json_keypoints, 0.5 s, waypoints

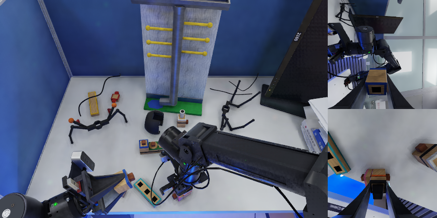R 252 -79 49, 1 1 -100, 47 -88 0, 31. L 184 76 259, 35 -92 17, -4 16 99, 31. Camera -2 2 703, 65 -3 -76, -3 -100 1
{"right": {"points": [250.0, -79.8, 168.8, 239.5, -56.1, 48.8, 263.6, -101.0, 48.7]}, "left": {"points": [141.7, 186.5, 238.8, 183.0, 80.1, 284.0, 185.1, 71.8, 233.7]}}

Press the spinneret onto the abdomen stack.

{"right": {"points": [250.8, -78.9, 188.0, 246.3, -67.6, 68.2, 255.5, -85.3, 67.8]}, "left": {"points": [144.0, 188.9, 240.0, 184.6, 80.5, 273.1, 188.2, 77.8, 253.6]}}
